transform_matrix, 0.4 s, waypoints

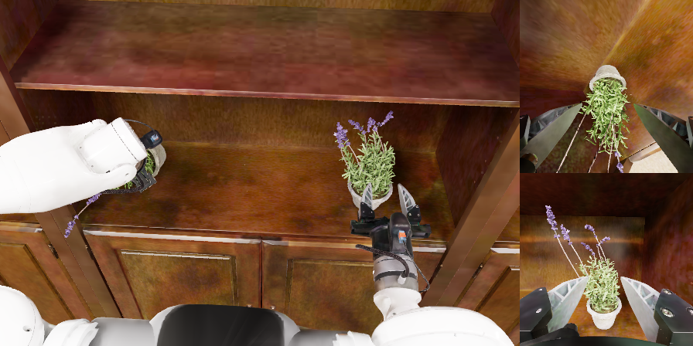R 478 -272 156, 99 -2 12, -2 -100 0, 58. L 570 269 121, 64 17 -75, -54 -59 -60, 86. Camera -138 -48 885, 67 3 -74, 5 -100 0
right matrix: -0.115 -0.015 0.993 0.478 0.000 -1.000 -0.015 -0.272 0.993 -0.002 0.115 0.156; gripper: 0.058
left matrix: 0.539 -0.544 0.643 0.570 -0.792 -0.588 0.166 0.269 0.288 -0.598 -0.748 0.121; gripper: 0.086

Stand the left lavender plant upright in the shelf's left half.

right matrix: -0.114 -0.014 0.993 0.478 -0.001 -1.000 -0.014 -0.272 0.993 -0.003 0.114 0.156
left matrix: 0.534 -0.543 0.648 0.627 -0.793 -0.587 0.162 0.282 0.293 -0.600 -0.744 0.058; gripper: 0.058
